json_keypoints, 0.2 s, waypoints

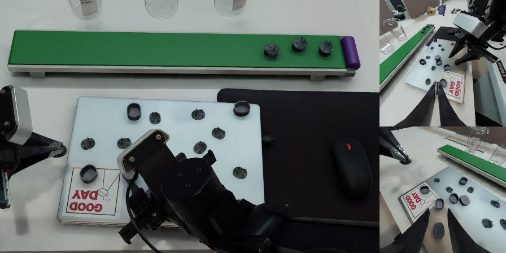R 274 30 70, 61 56 -56, 68 -73 1, 38. L 296 153 122, 23 -85 -48, -97 -26 -1, 7. Camera -2 -4 724, 48 -5 -87, -2 -100 5
{"right": {"points": [200.8, -37.6, 137.9, 253.8, 50.9, 70.1, 293.7, 8.5, 70.9]}, "left": {"points": [268.0, 254.9, 179.1, 282.7, 149.8, 121.6, 308.8, 156.8, 121.7]}}

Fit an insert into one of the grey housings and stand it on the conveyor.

{"right": {"points": [205.7, -32.4, 126.4, 258.5, 56.1, 58.5, 298.5, 13.7, 59.2]}, "left": {"points": [268.1, 255.0, 179.3, 286.2, 150.7, 121.8, 305.5, 155.9, 121.9]}}
